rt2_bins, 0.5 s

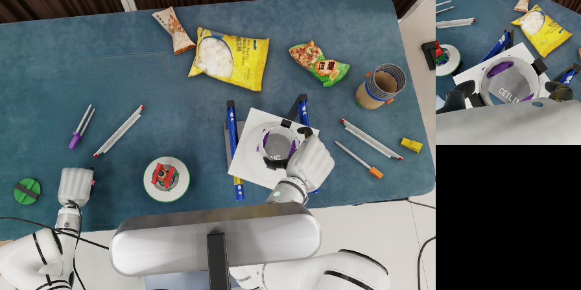R 364 -169 317, 54 36 -76, 56 -83 0, 92, tips -2 78 138, -10 159 146, -18 69 92, -34 75 80, -50 77 69. L 381 354 10, 14 -12 -98, 96 -22 16, 24, tips -2 98 117, 17 122 145, 21 69 88, 37 74 78, 53 78 69. Camera 199 -6 1119, 22 -3 -97, -11 -99 0

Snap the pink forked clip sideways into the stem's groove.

0 128 128 128 128 128 128 23 128 128 128 128 128 128 128 128 128 128 128 128 128 128 128 127 126 134 194 124 132 179 128 128 128 128 128 128 128 128 128 128 128 128 128 128 128
